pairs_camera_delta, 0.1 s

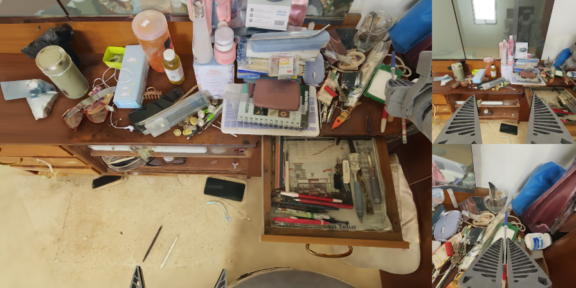R 431 -146 650, 26 -41 87, 96 6 -26, 6. L -53 198 406, 5 -72 69, 100 1 -7, 119. Camera 717, -5 -38 -92

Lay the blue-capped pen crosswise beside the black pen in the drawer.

R: position x=+2 y=-2 z=-2 rotation rx=+0.4 ry=+0.3 rz=+0.1 grip=-6
